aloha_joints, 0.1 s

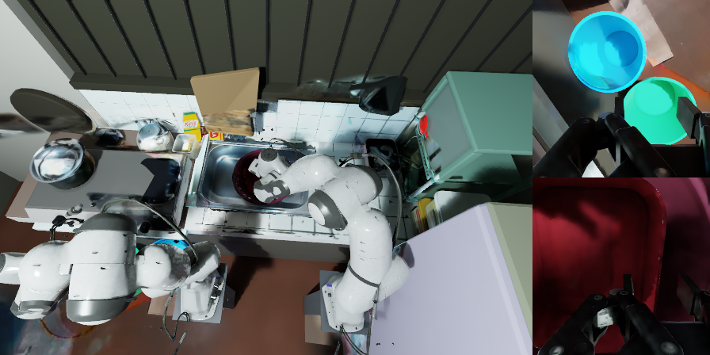R joints 33 31 5 -121 -7 154 -67, 461 57 3, 3 2 -100, -94 -33 -4, 51. L joints 29 -8 66 -144 4 133 31, -22 728 135, 7 -13 -99, -85 51 -13, 56. Camera -109 25 1225, 46 3 -89, 7 -100 0
[0.509, -0.133, 1.149, -2.512, 0.074, 2.320, 0.545, 0.63, 0.583, 0.541, 0.081, -2.108, -0.114, 2.683, -1.175, 0.57]

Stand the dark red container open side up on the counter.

[0.505, 0.221, 1.111, -2.524, -0.340, 2.450, 0.854, 0.63, 0.600, 0.574, 0.063, -2.111, -0.125, 2.728, -1.138, 0.57]
